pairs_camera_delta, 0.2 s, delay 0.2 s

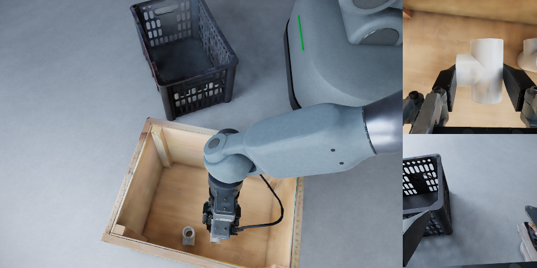R 78 -717 887, -79 41 45, -21 -88 43, 101. L 49 264 731, -1 74 68, -100 -7 6, 46. Camera 862, -2 -46 -89

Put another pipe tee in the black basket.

L: position x=-25 y=-61 z=-25 rotation rx=+0.4 ry=+1.3 rz=+4.2 grip=-10
